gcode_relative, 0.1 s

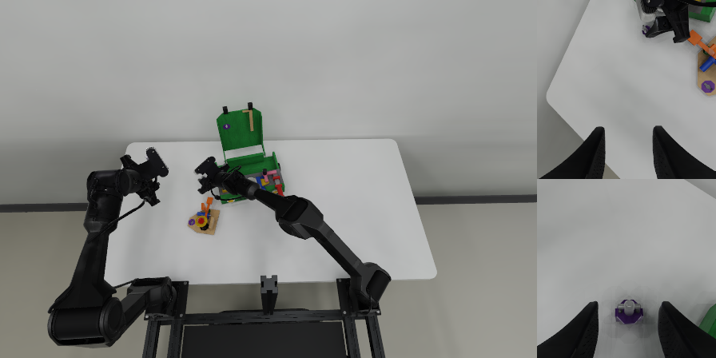R 426 221 57, 47 61 -64, 78 -62 -1, 39. L 276 312 299, 53 1 -85, -72 -53 -45, 29. Camera -126 -9 991, 50 -1 -87, -2 -100 1

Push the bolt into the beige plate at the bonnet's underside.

T1 G91 G1 X1.9 Y1.9 Z-2.0 A0.0 B0.0 C0.0 S38.2
T2 G91 G1 X0.0 Y0.0 Z0.0 A0.0 B0.0 C0.0 S28.8
